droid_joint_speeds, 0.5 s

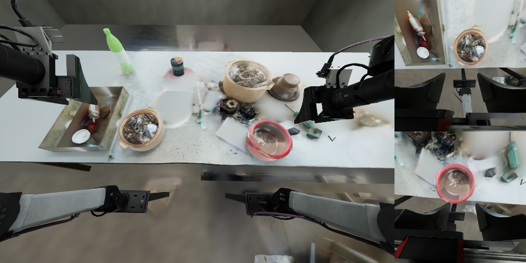R joints -18 84 89 -75 -8 -20, 274 -386 226, 37 3 -93, 5 -100 -1, 69. L joints 11 86 110 -88 6 9, 274 350 311, 47 -2 -88, -1 -100 2, 87. Camera 47 -3 563, 46 1 -89, 2 -100 0

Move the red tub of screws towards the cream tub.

[-0.13, 0.13, -0.36, 0.36, -0.08, -0.29, 0.38, 0.00, 0.00, 0.00, 0.00, 0.00, 0.00, 0.00]
